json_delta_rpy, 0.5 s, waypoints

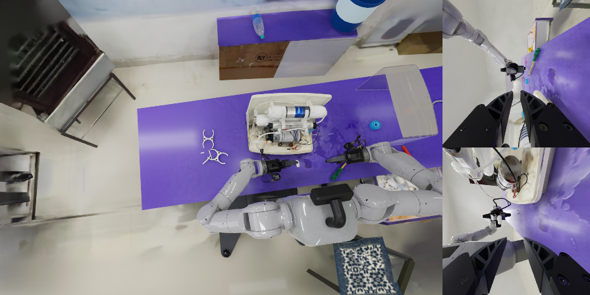R 200 -247 292, 1 95 -32, 0 -32 -95, 33. L 220 -64 305, 0 -100 0, 1 0 -100, 20. Camera 116 353 1381, 22 -3 -98, -14 -99 0

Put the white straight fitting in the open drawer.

{"right": {"position": {"x": 7.4, "y": 163.9, "z": 10.2}, "rotation": {"roll": 18.3, "pitch": -0.2, "yaw": 0.3}, "grip": 0.36}, "left": {"position": {"x": -0.2, "y": 0.4, "z": -0.6}, "rotation": {"roll": 0.1, "pitch": 0.2, "yaw": 0.0}, "grip": 0.19}}
